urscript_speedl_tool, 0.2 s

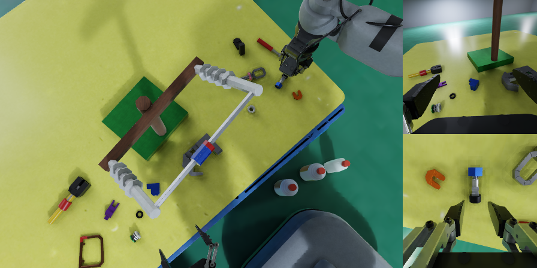R 279 917 386, 2 100 -3, -82 3 58, 38. L -61 780 -106, -54 24 81, 84 2 55, 100. Camera 957, 0 98 19, 100 0 0

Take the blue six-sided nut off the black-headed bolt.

speedl(in_tool([0.010, -0.002, 0.032, 0.00, 0.01, -0.01]), a=5) # right
rq_move(164) # right
speedl(in_tool([0.000, 0.000, 0.000, 0.00, 0.00, 0.00]), a=5) # left
rq_move(0) # left
